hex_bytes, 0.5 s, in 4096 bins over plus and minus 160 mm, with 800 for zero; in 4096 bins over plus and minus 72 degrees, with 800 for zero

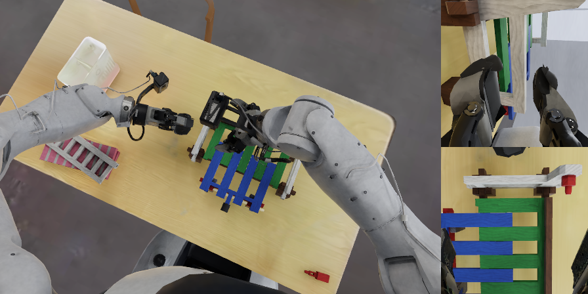R 13 712 222, -57 78 26, 39 -1 92, 109. L -87 801 260, 96 25 -12, 23 -96 -12, 26. Camera 920, 0 97 24, 100 0 0

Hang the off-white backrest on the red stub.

34E56366C70A675696BDA800800800800800800C75
